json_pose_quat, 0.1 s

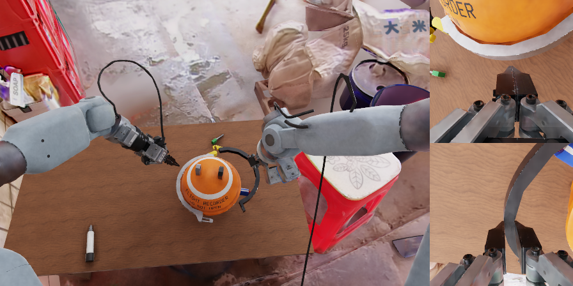R 489 -127 552, 24 8 -97, -31 95 0, 11. L 507 120 552, -14 -62 -77, -76 57 -32, 0. Camera 103 31 1381, 50 -4 -87, -8 -100 0
{"right": {"position": [0.489, -0.127, 0.552], "rotation": [0.126, -0.156, 0.979, 0.020], "gripper": 0.011}, "left": {"position": [0.507, 0.120, 0.552], "rotation": [0.199, 0.378, -0.862, 0.272], "gripper": 0.000}}

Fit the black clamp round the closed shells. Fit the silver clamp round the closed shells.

{"right": {"gripper": 0.000}, "left": {"position": [0.504, 0.117, 0.549], "rotation": [0.200, 0.384, -0.858, 0.276]}}
